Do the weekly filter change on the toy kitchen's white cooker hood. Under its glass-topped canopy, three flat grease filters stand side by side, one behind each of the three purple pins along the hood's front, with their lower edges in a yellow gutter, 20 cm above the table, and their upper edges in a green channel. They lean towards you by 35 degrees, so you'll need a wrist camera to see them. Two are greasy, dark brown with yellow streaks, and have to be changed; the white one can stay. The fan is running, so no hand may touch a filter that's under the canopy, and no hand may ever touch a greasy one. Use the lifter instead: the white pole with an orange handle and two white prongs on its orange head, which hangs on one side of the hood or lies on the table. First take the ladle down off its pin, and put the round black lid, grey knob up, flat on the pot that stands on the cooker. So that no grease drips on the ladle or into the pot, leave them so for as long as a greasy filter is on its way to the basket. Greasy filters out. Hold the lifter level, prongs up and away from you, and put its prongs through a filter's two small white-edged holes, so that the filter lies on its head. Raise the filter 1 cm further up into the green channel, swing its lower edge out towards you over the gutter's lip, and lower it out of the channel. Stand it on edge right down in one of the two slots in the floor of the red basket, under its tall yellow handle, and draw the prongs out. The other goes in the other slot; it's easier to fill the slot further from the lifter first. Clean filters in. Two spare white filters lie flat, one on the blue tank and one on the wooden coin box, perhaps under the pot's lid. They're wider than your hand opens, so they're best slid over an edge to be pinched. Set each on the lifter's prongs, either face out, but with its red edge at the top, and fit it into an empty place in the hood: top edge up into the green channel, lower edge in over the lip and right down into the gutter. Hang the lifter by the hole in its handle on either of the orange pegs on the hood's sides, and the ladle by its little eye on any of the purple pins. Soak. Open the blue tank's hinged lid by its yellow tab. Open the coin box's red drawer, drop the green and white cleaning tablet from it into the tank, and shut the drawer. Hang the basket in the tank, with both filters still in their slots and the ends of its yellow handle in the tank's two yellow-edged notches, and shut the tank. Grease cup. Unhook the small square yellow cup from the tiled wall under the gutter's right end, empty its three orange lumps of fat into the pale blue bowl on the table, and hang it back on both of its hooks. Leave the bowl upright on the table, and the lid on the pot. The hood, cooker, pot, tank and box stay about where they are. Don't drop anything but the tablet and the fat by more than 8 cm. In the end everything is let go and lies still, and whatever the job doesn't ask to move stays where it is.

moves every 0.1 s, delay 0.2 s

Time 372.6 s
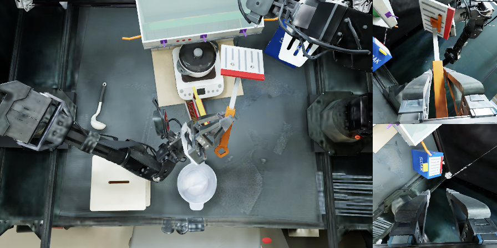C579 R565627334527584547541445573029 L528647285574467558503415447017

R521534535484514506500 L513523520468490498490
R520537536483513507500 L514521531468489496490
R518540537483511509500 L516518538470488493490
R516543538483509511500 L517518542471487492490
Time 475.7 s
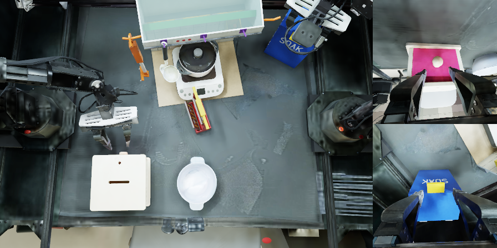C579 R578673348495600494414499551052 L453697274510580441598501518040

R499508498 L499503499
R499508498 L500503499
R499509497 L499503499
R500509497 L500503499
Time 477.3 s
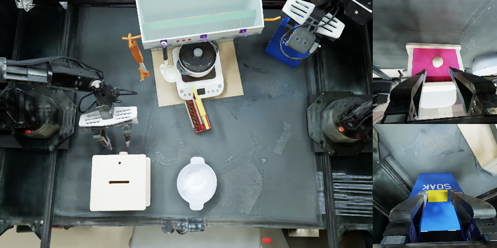C579 R578678347496600493415500552037 L453697274510580441598501518040

R499501500500500500495 L499503498
R499501500500500500495 L499504499
R500500500500500500508 L500503499
R501500501 L499503499
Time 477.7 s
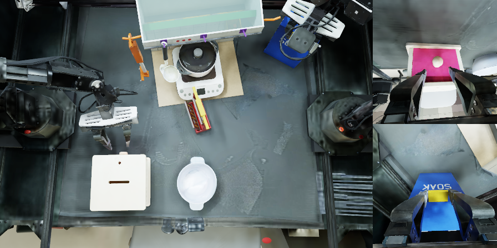C579 R578678347496600493415500552036 L453697274510580441598501518040

R501500502 L500503499
L499504499
L499503499
L500503499
L499503498
L499504499
L500503499
L500503499
R500490503501500501500 L500503499
R500481505501500502500 L499504499
R500475506 L500503499
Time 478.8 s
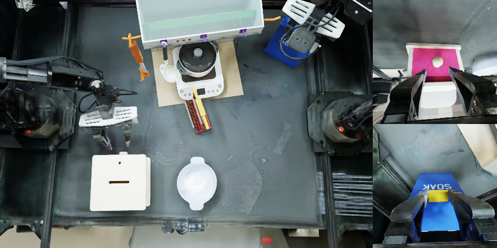C579 R578678347496600492415501552036 L453697274510580441598501518040

R501474507 L500503499
R503472509501500502500 L500503499
R505469511500500502500 L500503499
R507468515 L500503499
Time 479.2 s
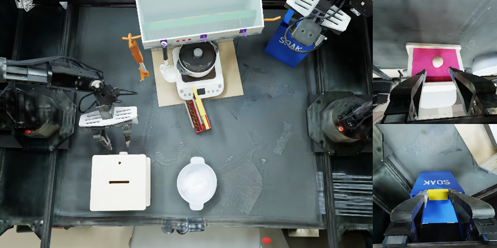C579 R579671349495599491415500552036 L453697274510580441598501518040

R509469516499500501500 L500503499
R511471519499500502500 L500503499
R512473521498500502500 L500503499
R513476523 L500503499
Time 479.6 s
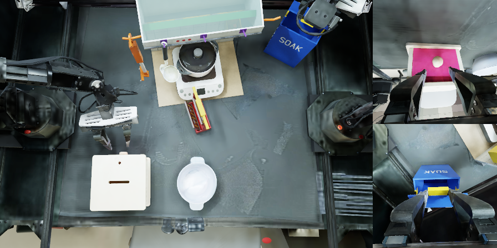C579 R583661354494599490414500552036 L453697274510580441598501518040

R514480524499500502500 L499503499
R515484526 L499502499
R517487527499501501500 L499502499
R517491526 L500502499
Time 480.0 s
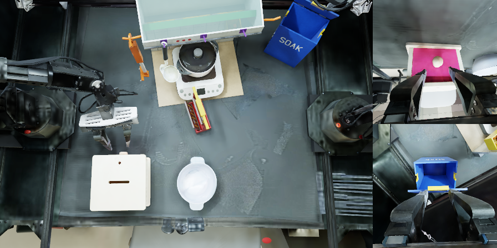C579 R588654363492599488414499552036 L453697273510580441598501518040

R516495524499501501500 L500502499
R513497520 L500502500
R510498516499500501500
R508499514
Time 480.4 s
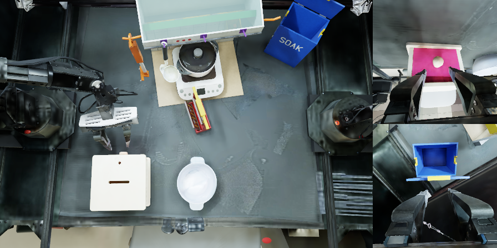C579 R594653372491599486415500553034 L453697273510580441598501518040

R507499513 L500502500
R504498507 L500502500
R501497501
R498496499500500501518
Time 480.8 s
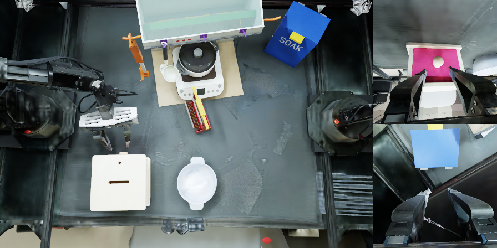C579 R597654377491598485415500552034 L453697273510580441598502518040

R498496498500500501518
R499495498501500500511
R499495498
R499495498
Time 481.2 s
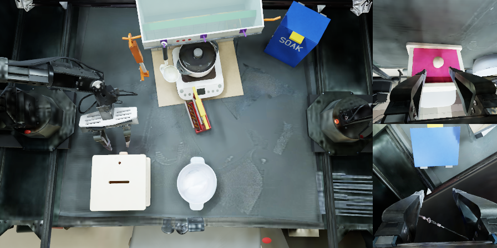C579 R597654378490598485415500552052 L453697273510580441598502519040

R499495498
R498496498
R499484499
R500472501
R494465491501498499500
R488464480500496498500
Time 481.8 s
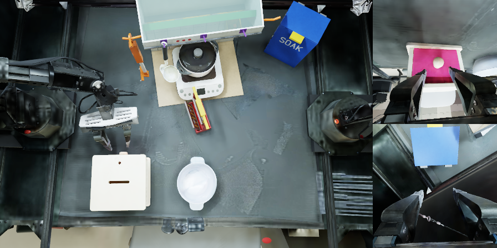C579 R597650378491598485415500552052 L453698273510580441598502519040

R480474469499494497500
R477483461499493497500
R476490458499492496500
R484495468498495497500
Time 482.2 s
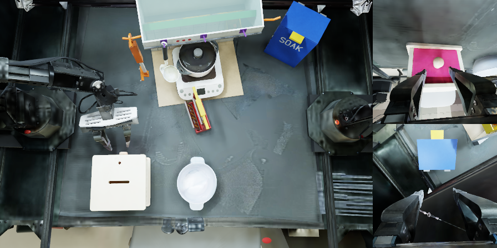C579 R592643371494598483412503548052 L453698273510580441598502519040

R484495467499494497500
R484495463499494498500
R480495458499492497500
R486495468499494498500
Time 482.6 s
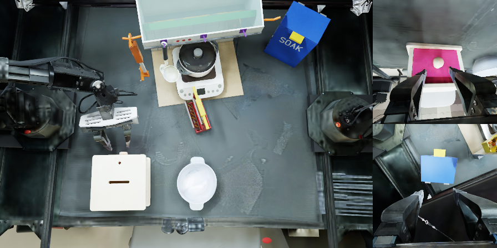C579 R586642361499598481409507541052 L453698273510580441598502519040

R486496468500493498500
R486498464500493498500
R482498457500491499500
R488499468500493499500
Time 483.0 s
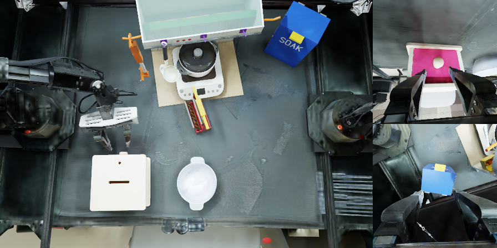C579 R581641351502598480406509534052 L453698273510580441598502519040

R488500469500493500495
R486501465500493500495
R481502458501491500500
R487502468500493500500
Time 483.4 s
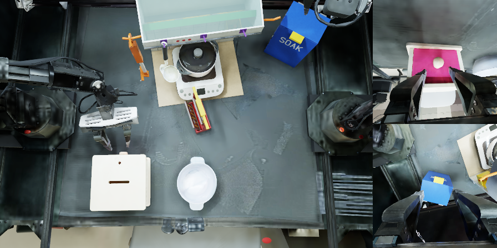C579 R576641340505598481404510526048 L453698273510580441598502519040

R487505468501493499500
R487508466501494499500
R485510461502492499500
R485513461502492499500
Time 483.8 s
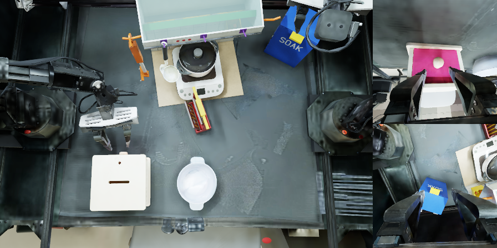C579 R570643330507598482402510519048 L453698273510580441598502519040

R485515461503493499500
R485516461503494499500
R491511473502496500500
R492513475502496500500
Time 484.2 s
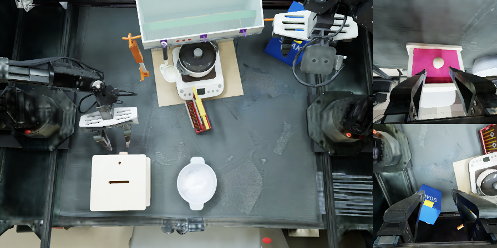C579 R564647319509599485401510512048 L453698273510580441598502519040

R490517473503497500500
R486521464503495499500
R490516472502496499500
R491516473503497500500
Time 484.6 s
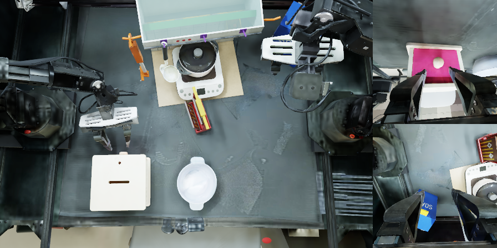C579 R559653309509599489401510508048 L453698273510580441598502519040

R490519470504497502500
R488522464504496502500
R492516473502497501500
R493515476502498502500
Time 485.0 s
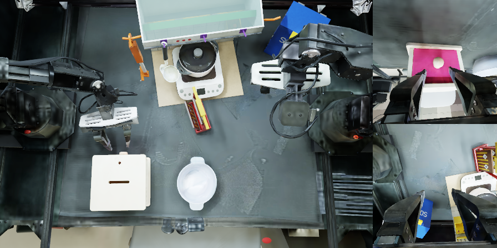C579 R554659300507600494400508506048 L453698273510580441598502519040

R494516476503498503500
R494516473503497503500
R495514476502497502500
R497511481502498502500
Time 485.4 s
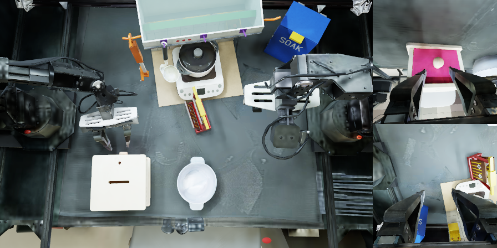C579 R551664292504600496400504504048 L453698273510580441598502519040

R499509485
R500508487
R500506488501499501500
R500505490
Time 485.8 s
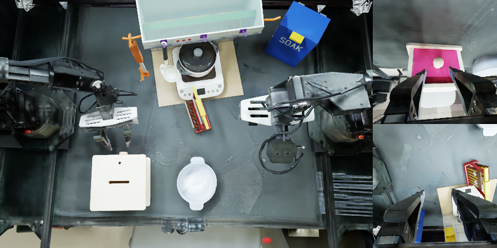C579 R549667287502600498400502503048 L453698273510580441598502519040

R501505490
R502505491501499501500
R502505491
R502504492
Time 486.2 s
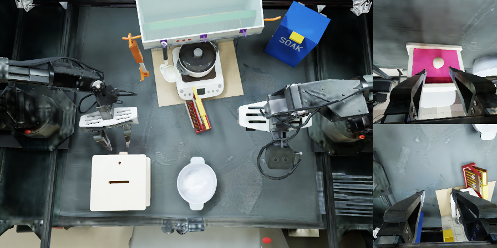C579 R548668285500600499400500502048 L453698273510580441598502519040

R502502494
R503501496
R503500497
R503500498
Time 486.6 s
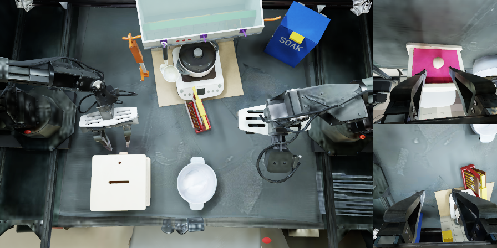C579 R548669284500600499400500502048 L453698273510580441598502519040

R503500497
R503500498
R503500497
R503500498
R503500497
R503500497
R503500497
R503500498
R503500497
R503500498
R503500497
R503499497
R503500498
R503500497
R503500498
R503500498
R503500498
R502499498
R502500498
R502500498
R502500499
R502500499
R502499498
R502499498
R502499499
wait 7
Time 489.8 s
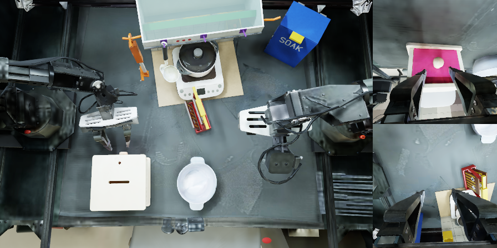C579 R548669284500600499400500502048 L453698273510580441598502519040

hold
R505504510506494496495
R510508521513488493495
R516511532519483488494
R519513539522481484500
R520512543523481481495
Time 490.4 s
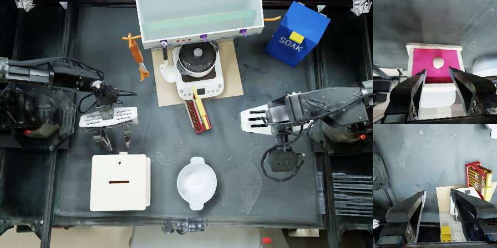C579 R551671290506599513401507491042 L453698273510580441598502519040

R519510543523481480500
R518507541523482479495
R519506541522483477500
R518504539521483475495
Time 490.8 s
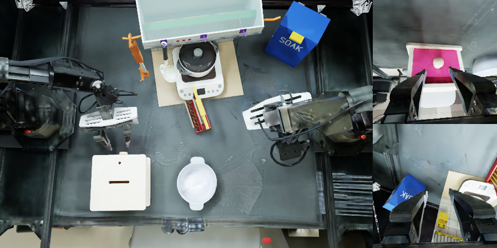C579 R559674304521589541409534474036 L453698273510580441598502519040

R518502537520484474500
R517499536520485473500
R517499535519486472500
R516497534518487471500
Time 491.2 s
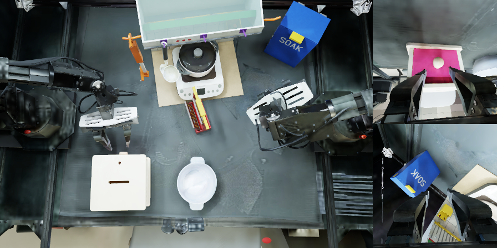C579 R565675317534567566430565471032 L453698273510580441598502519040

R516496534517488470500
R516495532517489469500
R516494530516489469500
R514494527514491471500
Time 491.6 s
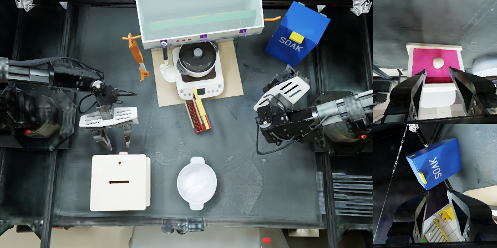C579 R570674328541539583460589478032 L453698273510580441598502519040

R513495526512492474500
R512497526507496483500
R512499526504498491500
R508500518502499495500
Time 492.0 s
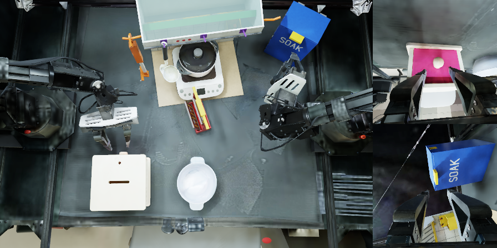C579 R575672336540516590488599488032 L453698273510580441598502519040

R504500509
R500500503500500498500
R498501501
hold
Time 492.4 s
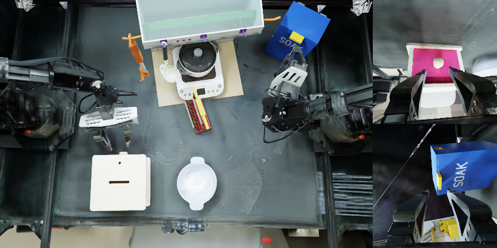C579 R576672340540514591490599489032 L453698273510580441598502519040

R498501501
hold
hold
R499499501
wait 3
R503502509500499497500
R507505517500499496500
R510505521500499497500
R510503520
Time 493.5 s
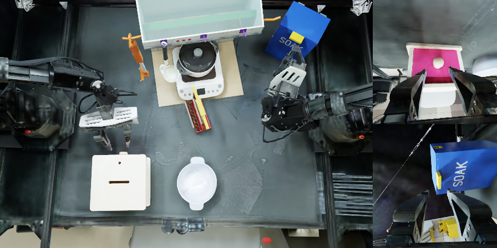C579 R576673342539514591492599489032 L453698273510580441598502519040

R510501518
R511500517
R510497514499499499500
R508494510498499500500
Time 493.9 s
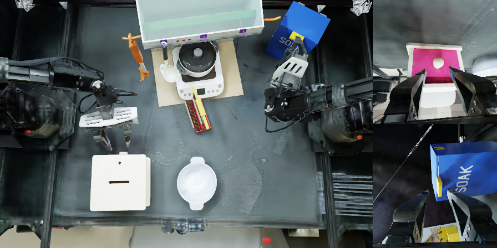C579 R579674349539513591493599489032 L453698273510580441598502519040

R503491506497499503500
R501487503496500504500
R500481505490500507500
R502475507484500511500
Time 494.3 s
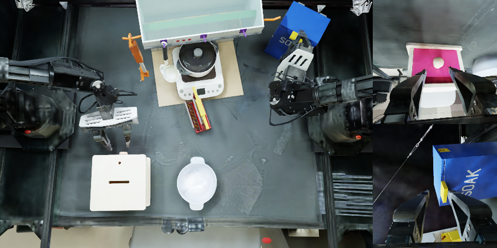C579 R581671351538517591491598485032 L453698273510580441598502519040

R504472510480500514500
R505471512479500515500
R506471515481502516500
R508472518484503518500
